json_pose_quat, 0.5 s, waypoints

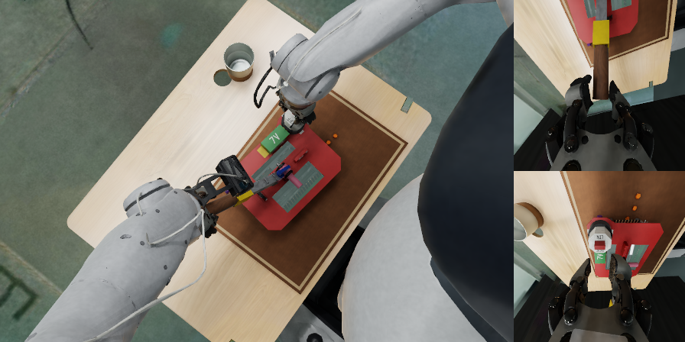R 336 -181 164, 0 1 -100, -99 12 0, 33. L 345 106 249, -4 -21 -98, -94 34 -4, 28. Camera 224 105 1109, 10 -14 -98, -80 -60 0
{"right": {"position": [0.336, -0.181, 0.164], "rotation": [0.004, -0.663, 0.749, 0.003], "gripper": 0.033}, "left": {"position": [0.345, 0.106, 0.249], "rotation": [0.075, 0.571, -0.814, 0.076], "gripper": 0.028}}

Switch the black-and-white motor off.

{"right": {"gripper": 0.034}, "left": {"position": [0.343, 0.101, 0.250], "rotation": [0.072, 0.563, -0.819, 0.079], "gripper": 0.022}}
